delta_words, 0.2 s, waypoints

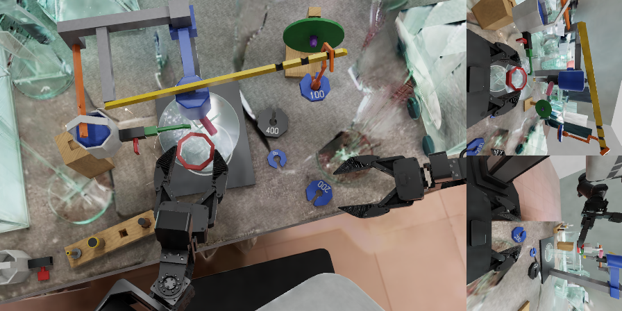R 216 932 143, -92 39 -9, -9 1 100, 67. L -67 787 193, 10 30 95, 99 0 -10, 65. Camera 977, 0 97 23, 100 0 0

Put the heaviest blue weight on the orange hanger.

R left 2 up 1 away 2 tipaway 0 open 1 L right 1 down 1 away 1 tipaway 0 close 41
